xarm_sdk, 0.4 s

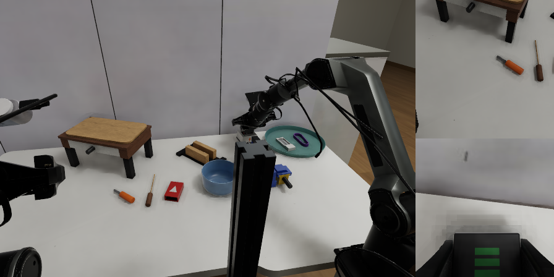R 582 -238 59, 64 5 -76, 10 -100 1, 40. L 110 290 264, 84 -8 -54, -5 -100 6, 100. Camera -224 70 498, 85 -16 -50, -18 -98 0
right.set_servo_cartesian([582.1, -238.2, 58.5, 179.1, -40.1, 6.2])
right.set_gripper_position(339)
left.set_servo_cartesian([110.2, 290.1, 264.2, 174.1, -56.9, 1.8])
left.set_gripper_position(850)

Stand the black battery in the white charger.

right.set_servo_cartesian([582.1, -238.2, 52.8, 179.0, -40.1, 6.2])
right.set_gripper_position(0)
